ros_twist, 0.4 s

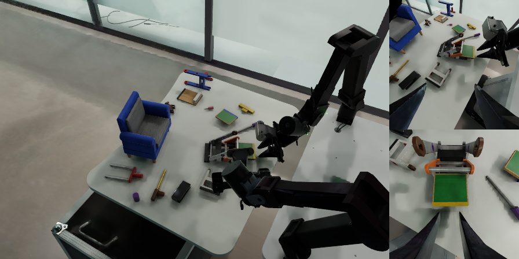R 223 -39 29, 58 27 -77, 42 -91 0, 37. L 237 166 131, 43 -63 -65, -83 -56 0, 93. Camera 58 757 1024, 32 -58 -75, -88 -48 0

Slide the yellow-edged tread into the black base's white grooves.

right_twist: {linear: {x: 0.027, y: 0.012, z: 0.000}, angular: {x: 0.00, y: 0.00, z: 0.00}}
right_gripper: {position: 0.036}
left_twist: {linear: {x: 0.000, y: 0.000, z: 0.000}, angular: {x: 0.00, y: 0.00, z: 0.00}}
left_gripper: {position: 0.094}
